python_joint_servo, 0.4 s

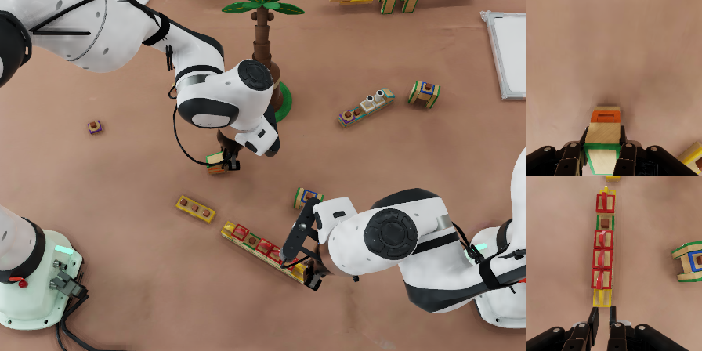R joints 58 -7 38 -158 -13 164 46, -31 -89 132, 13 23 -97, 89 -46 1, 17. L joints -31 28 -31 -125 28 131 -1, 243 109 40, -4 25 -97, -99 -15 1, 32. Camera -236 -6 1048, 40 2 -92, 0 -100 -2
right.servo_j([1.013, -0.123, 0.668, -2.759, -0.221, 2.863, 0.811])
right.gripper.move(0.017)
left.servo_j([-0.535, 0.490, -0.545, -2.181, 0.496, 2.284, -0.021])
left.gripper.move(0.032)

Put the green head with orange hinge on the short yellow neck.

left.servo_j([-0.490, 0.360, -0.616, -2.247, 0.439, 2.243, 0.084])
left.gripper.move(0.000)
